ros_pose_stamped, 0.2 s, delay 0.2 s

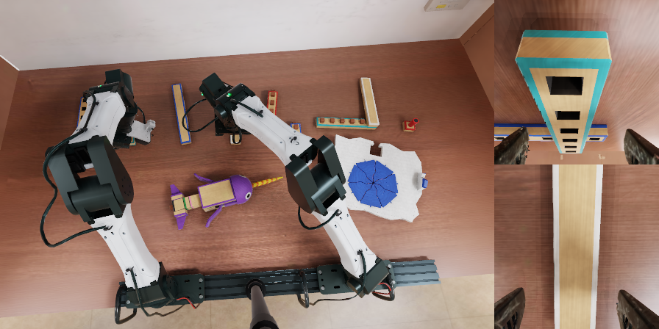R 451 47 39, 26 1 -97, -2 -100 -1, 60. L 435 413 47, -3 54 -84, -100 -4 1, 59. Camera 72 31 786, 32 -2 -95, -7 -100 0
right_pose: {position: {x: 0.4513, y: 0.0472, z: 0.0389}, orientation: {x: -0.992, y: 0.009, z: -0.130, w: 0.005}}
right_gripper: {position: 0.0602}
left_pose: {position: {x: 0.4355, y: 0.4130, z: 0.0471}, orientation: {x: -0.689, y: 0.668, z: 0.206, w: 0.191}}
left_gripper: {position: 0.0591}

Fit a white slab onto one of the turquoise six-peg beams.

right_pose: {position: {x: 0.4577, y: 0.0407, z: 0.0144}, orientation: {x: -0.993, y: 0.003, z: -0.119, w: 0.009}}
right_gripper: {position: 0.0597}
left_pose: {position: {x: 0.4355, y: 0.4287, z: 0.0270}, orientation: {x: -0.692, y: 0.666, z: 0.202, w: 0.190}}
left_gripper: {position: 0.0595}
